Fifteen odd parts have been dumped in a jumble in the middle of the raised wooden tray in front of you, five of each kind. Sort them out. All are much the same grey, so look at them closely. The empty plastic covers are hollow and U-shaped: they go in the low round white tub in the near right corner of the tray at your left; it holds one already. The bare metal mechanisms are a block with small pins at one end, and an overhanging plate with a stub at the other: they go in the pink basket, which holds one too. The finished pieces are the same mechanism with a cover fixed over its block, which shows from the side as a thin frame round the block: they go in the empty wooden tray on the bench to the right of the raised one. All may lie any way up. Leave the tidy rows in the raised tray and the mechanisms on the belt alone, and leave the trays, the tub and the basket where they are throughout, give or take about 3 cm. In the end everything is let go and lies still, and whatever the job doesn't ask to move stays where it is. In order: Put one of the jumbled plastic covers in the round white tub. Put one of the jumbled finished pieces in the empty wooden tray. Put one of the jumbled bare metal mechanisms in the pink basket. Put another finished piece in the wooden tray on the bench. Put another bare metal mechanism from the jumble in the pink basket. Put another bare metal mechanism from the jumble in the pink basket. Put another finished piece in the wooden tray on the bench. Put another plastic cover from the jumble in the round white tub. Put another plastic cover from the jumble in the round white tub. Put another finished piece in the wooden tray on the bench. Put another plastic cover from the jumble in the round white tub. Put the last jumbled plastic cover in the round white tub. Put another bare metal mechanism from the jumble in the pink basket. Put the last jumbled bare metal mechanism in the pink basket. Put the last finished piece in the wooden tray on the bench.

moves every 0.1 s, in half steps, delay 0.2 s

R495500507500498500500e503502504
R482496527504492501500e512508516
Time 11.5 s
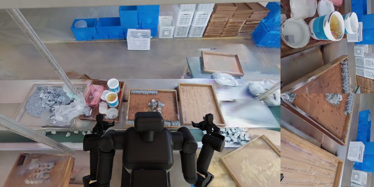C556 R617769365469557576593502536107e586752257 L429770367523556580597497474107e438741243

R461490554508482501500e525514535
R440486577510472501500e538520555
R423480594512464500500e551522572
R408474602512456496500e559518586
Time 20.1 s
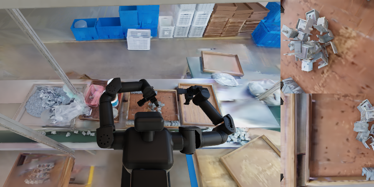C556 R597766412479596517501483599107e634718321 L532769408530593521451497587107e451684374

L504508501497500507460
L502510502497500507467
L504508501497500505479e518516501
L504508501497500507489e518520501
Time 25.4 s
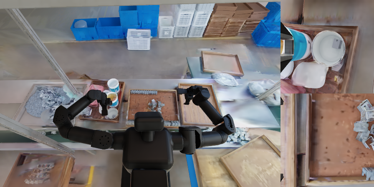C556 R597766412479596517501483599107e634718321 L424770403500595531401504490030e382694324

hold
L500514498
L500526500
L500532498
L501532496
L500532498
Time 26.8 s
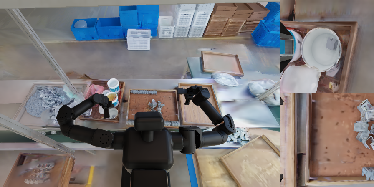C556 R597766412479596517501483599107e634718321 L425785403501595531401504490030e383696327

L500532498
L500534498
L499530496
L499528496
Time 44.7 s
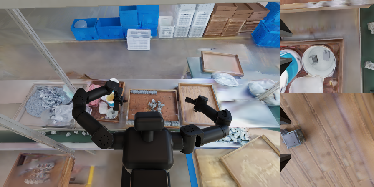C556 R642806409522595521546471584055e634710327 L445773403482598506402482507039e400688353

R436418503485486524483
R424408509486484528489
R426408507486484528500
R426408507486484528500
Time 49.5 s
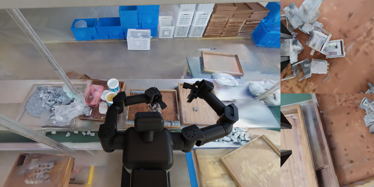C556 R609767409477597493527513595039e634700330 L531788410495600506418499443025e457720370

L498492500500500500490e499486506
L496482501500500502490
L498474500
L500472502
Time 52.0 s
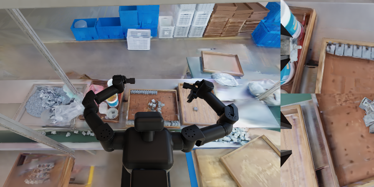C556 R609767409477597493527513595039e634700330 L444764445496597526517526405025e409707358

L232512488510430503490e441504444
L284504458509446505490e457500452
L267500441511442508490e456496446
L284496430507448509490e460494449
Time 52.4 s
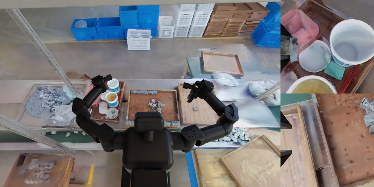C556 R609767409477597493527513595039e634700330 L393765445482593531557536426025e397708347

L425498470502482502490e485498480
L491502495
hold
hold
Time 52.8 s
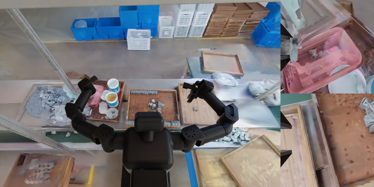C556 R609767409477597493527513595039e634700330 L365765437471591529571541442025e393708342

hold
L500512500
L500524500
L500532498
L500532498
L500532498
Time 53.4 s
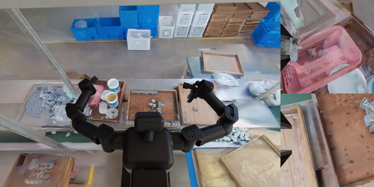C556 R609767409477597493527513595039e634700330 L365768437471591529571541442025e393709342

L500530498
L500530498
L500526500
L500528500
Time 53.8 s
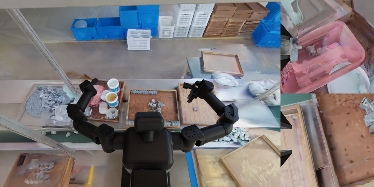C556 R609767409477597493527513595039e634700330 L365774437471591529571541442025e394711342

L500528500
L500530498
L500530498
L500532498
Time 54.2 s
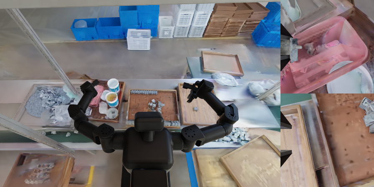C556 R609767409477597493527513595039e634700330 L365780437471591529571541442025e395713343

L500532498
L500532498
L500526498
L500526498
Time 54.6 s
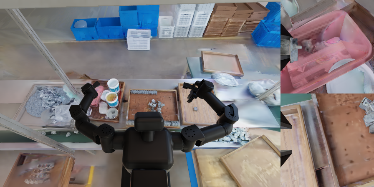C556 R609767409477597493527513595039e634700330 L365786437471591529571541442025e396716343

L500528498
L500532498
L500530498
L500530498
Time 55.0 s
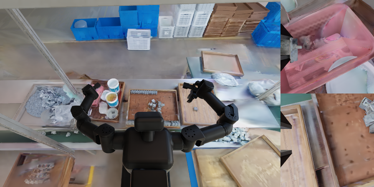C556 R609767409477597493527513595039e634700330 L365791437471591529571541442025e398718344

L498530498
L500532498
L500526498
L500526498
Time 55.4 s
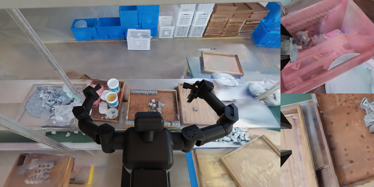C556 R609767409477597493527513595039e634700330 L365797437471591529571541442025e400721345

L498528498
L500532498
L500528498
L500524498
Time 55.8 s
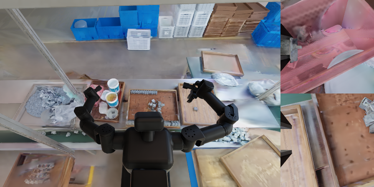C556 R609767409477597493527513595039e634700330 L365803437471591529571541442025e402723346

L498522498
L500514498500500500514
L500508498500500500510
L500502498500500500507
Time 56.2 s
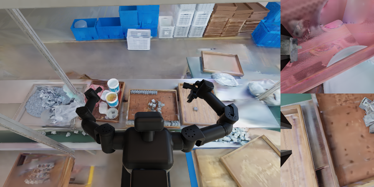C556 R609767409477597493527513595039e634700330 L365807437471591529571541442027e404724347

hold
L505472493
L508444487
L507438495
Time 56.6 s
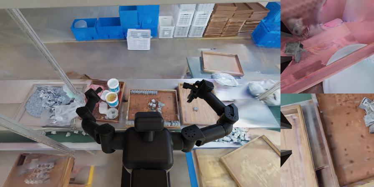C556 R609767409477597493527513595039e634700330 L366805436471591528571540442034e402724346

L505444503
L489424506496516501500
L477404505490530501500
L465392507488534504500
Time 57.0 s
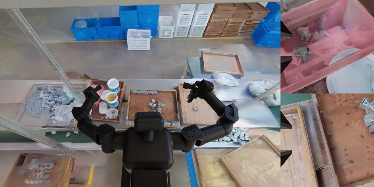C556 R609767409477597493527513595039e634700330 L367793435474592528568538438034e396718342

L469394509488536504500
L465392507488534504500
L464392505488534504500
L465392507490534503500
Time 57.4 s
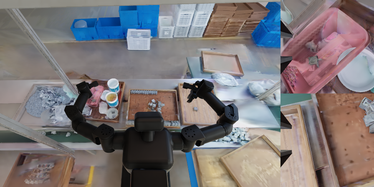C556 R609767409477597493527513595039e634700330 L362772436480595525548532418034e392708341

L465392507490532503500
L479436505494518503500
L491478505
hold
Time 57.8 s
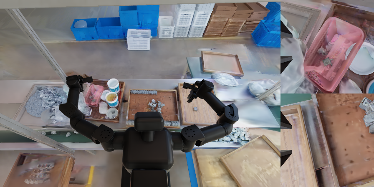C556 R609767409477597493527513595039e634700330 L356753437483596523529527408034e392701343

hold
hold
hold
hold
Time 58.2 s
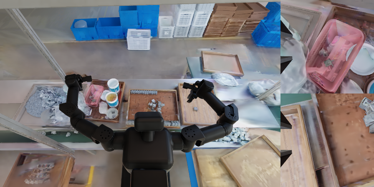C556 R609767409477597493527513595039e633700332 L356753437483596522529526408034e393700344

hold
R470508504502490498500e495502509
R390524508505468493500e479510539
R294540501510440488500e458518573
R236542475517420490500e438520592
R233534443519418493500e430516591
R281520424518430495500e434510574
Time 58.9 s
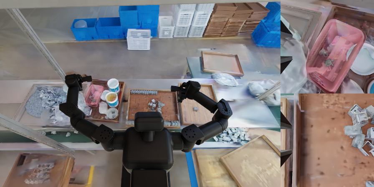C556 R573774409487599495491504600039e627702342 L356753437483596522529526408034e393700344

R362510437512454498500e454504547
R447504471504480499500e481500519
R491500495
hold
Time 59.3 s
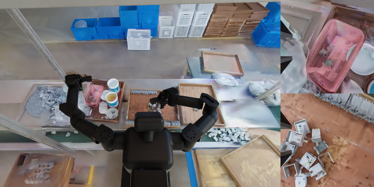C556 R543776398489599499458496591039e617704353 L356753437483596522529526408034e393700344

hold
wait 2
R502512500500500500518
R502524500500502500518
R499532496500500500513
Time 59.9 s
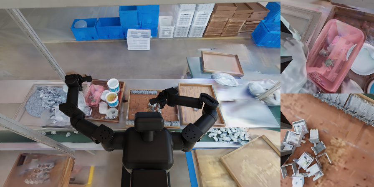C556 R543777398489599500457496590044e617705354 L356753437483596522529526408034e393700344

R499534496
R499534496
R499528496
R497524496
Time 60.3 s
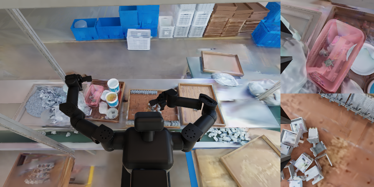C556 R543783398490599500458495590057e616707354 L356753437483596522529526408034e393700344

R498526498
R498528498
R497528496
R497518496498500500477
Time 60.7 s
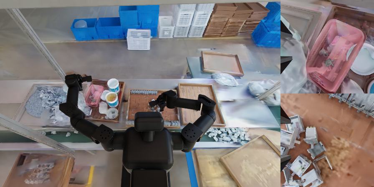C556 R542788398490599500458495590057e615709354 L356753437483596522529526408034e393700344

R500510498498500500477
R500504500500500500485
R500502498500500500491
R500492498500500500491
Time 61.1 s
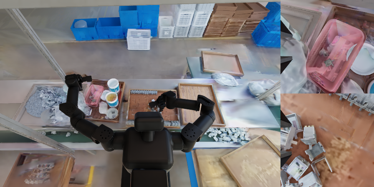C556 R542790398490599500457496590044e615710354 L356753437483596522529526408034e393700344

R500484498500500500491
R500458500
R500438502
R517426504504508499490
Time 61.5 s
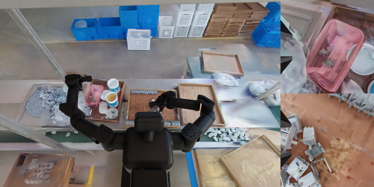C556 R542787397490600499457497590044e616708354 L356753437483596522529526408034e393700344

R537424503506514497490
R563428503509522493490
R579434503513528490490
R585438500513530490490
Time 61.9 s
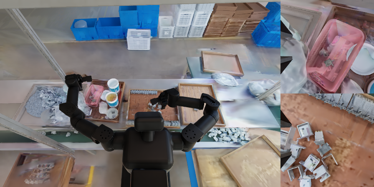C556 R550772398493600503467495594044e620702350 L356753437483596522529526408034e393700344

R587438500513530490490
R587438500513532490490
R587440500513532490490
R587440500513530490490
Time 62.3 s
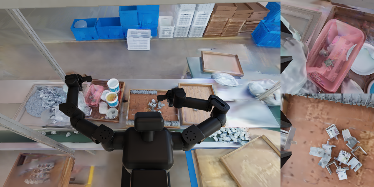C556 R568760398503599512489488599044e628695342 L356753437483596522529526408034e393700344

R587438500513530490490
R551462501507518495490
R514488500
hold
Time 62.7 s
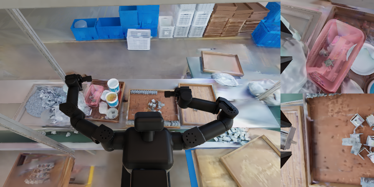C556 R583749398512598518506481598044e632691335 L356753437483596522529526408034e393700344

hold
R506508501e502502498
R522528509500502498490e505510491
R545558520500504498490e508518485
R568588523500508498490e513526476
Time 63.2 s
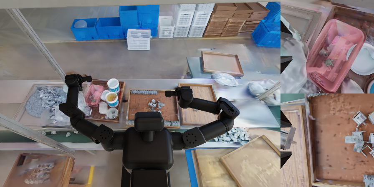C556 R585751399512597519506480598044e633692333 L356753437483596522529526408034e393700344

R589612517498512498490e514532470
R602630506497512496490e515532465
R616638491499512496490e514530460
R622638474500512498490e516526455
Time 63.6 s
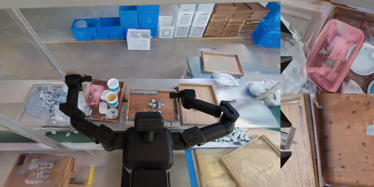C556 R601772404515597520511478597044e635696328 L356753437483596522529526408034e393700344

R626628460501514496490e514522456
R618612451501514496490e510518460
R602592449501512496490e507512467
R582568454501510496490e506508475
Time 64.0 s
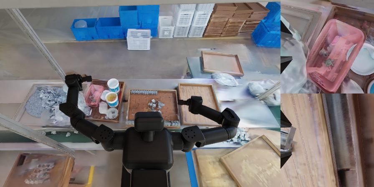C556 R625797399519596522518475595044e638701321 L356753437483596522529526408034e393700344

R550540469500506498490e504504485
R522516485e501502494
R505504495
hold
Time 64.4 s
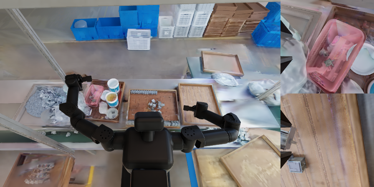C556 R636807393521595522522474594044e639702317 L356753437483596522529526408034e393700344

hold
hold
R500508502
R500516502
R498522500
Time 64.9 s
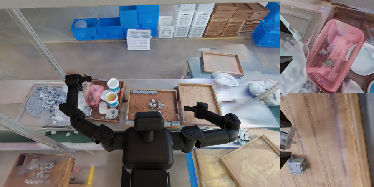C556 R636807393522595522522473594044e639703317 L356753437483596522529526408034e393700344

R498524498
R497518496500500500514
R500510498500500500510
R500504498498500500507
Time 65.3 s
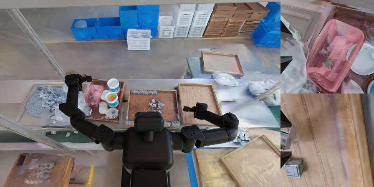C556 R636811393521595522522473594046e638704318 L356753437483596522529526408034e393700344

hold
R493472495
R489442492
R494434499
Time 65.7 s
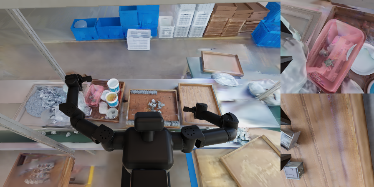C556 R636810392521595521522475594053e639703317 L356753437483596522529526408034e393700344

R497444505
R468436517494500513485
R435424527484498527485
R423412541482498531490
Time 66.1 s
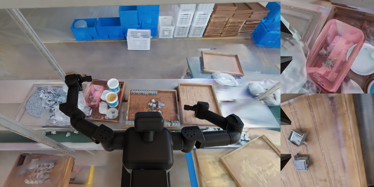C556 R633798391518597517524479595049e640700314 L356753437483596522529526408034e393700344

R425414543482498529500
R423414543484498531500
R423416541482500531500
R427416539482500529500
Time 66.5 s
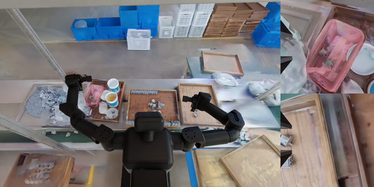C556 R616781397494600501525500597039e638697320 L356753437483596522529526408034e393700344

R425416539482498531500
R457450526490498518500
R490482516
hold
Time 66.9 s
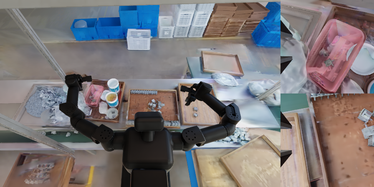C556 R602767404475596489523517596039e636696328 L356753437483596522529526408034e393700344

hold
hold
L524504511500504498500e505502507
L587516542496520499500e520506525
L677532576492540499500e544514550
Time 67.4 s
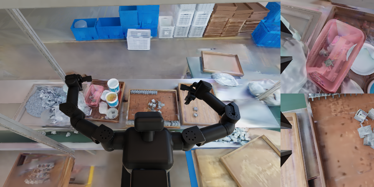C556 R602766404475596489523517596039e635696329 L357753438483596522528526408034e395701346

L761546590490560499500e567522569
L824558577490572499500e586528577
L707540537494546501500e555518547
L728538512492550501500e567518545
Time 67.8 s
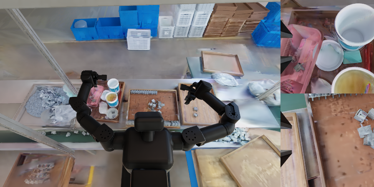C556 R602766404475596489523517596039e635696329 L406761455492597521491521403034e405703356

L816546489490570501500e601524558
L756536483494558499500e579520543
L727530451494552499500e575518532
L781530415494564499500e604520534
